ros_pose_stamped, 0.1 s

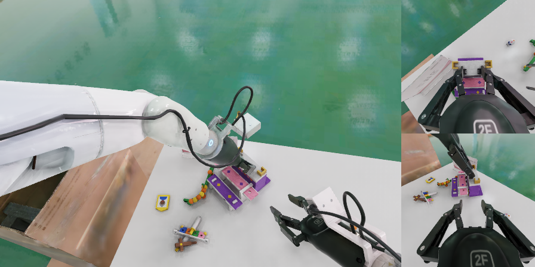R 509 -20 111, 56 62 -55, 73 -68 -3, 55. L 616 94 108, 42 -30 -86, -58 -81 0, 50. Camera 226 41 719, 59 27 -76, 29 -95 -12
right_pose: {position: {x: 0.5091, y: -0.0200, z: 0.1108}, orientation: {x: -0.810, y: -0.345, z: -0.430, w: 0.199}}
right_gripper: {position: 0.0549}
left_pose: {position: {x: 0.6163, y: 0.0936, z: 0.1076}, orientation: {x: 0.918, y: -0.293, z: 0.256, w: 0.081}}
left_gripper: {position: 0.0500}

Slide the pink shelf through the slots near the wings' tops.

right_pose: {position: {x: 0.5137, y: -0.0638, z: 0.1180}, orientation: {x: -0.813, y: -0.293, z: -0.462, w: 0.198}}
right_gripper: {position: 0.0561}
left_pose: {position: {x: 0.6006, y: 0.0765, z: 0.1085}, orientation: {x: 0.917, y: -0.297, z: 0.255, w: 0.082}}
left_gripper: {position: 0.0339}
